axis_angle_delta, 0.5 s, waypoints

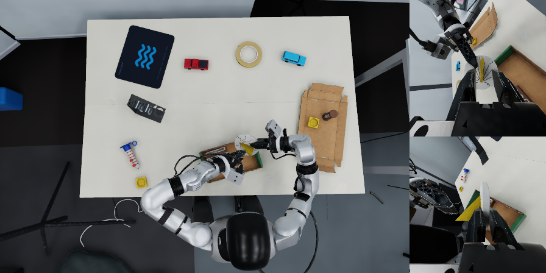R 305 -76 162, 6 87 -48, 60 -42 -68, 10. L 260 -27 192, 28 -80 -53, -67 23 -71, 28. Camera 224 109 1222, 11 0 -99, -4 -100 0

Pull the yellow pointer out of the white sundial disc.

right rotation: -0.65 -0.70 -0.30 0.1; gripper: 0.0
left position: 1.6 -2.8 -2.2; rotation: 0.93 0.17 0.33 3.0; gripper: 2.8
